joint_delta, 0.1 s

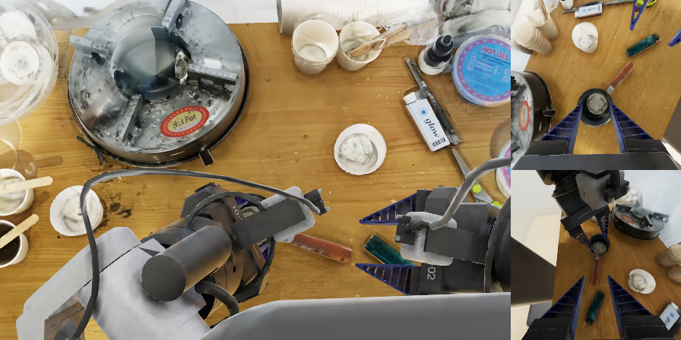R joints -24 -81 61 -128 -98 18 -150, 215 -103 106, 13 78 -61, 99 -16 0, 46. L joints -6 23 -43 -132 11 84 104, 246 16 60, 32 -38 -87, -90 -40 -16, 55. Camera 148 19 880, 19 -1 -98, -5 -100 0

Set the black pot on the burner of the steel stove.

R500500500500500500500499 L480497523441524569493511
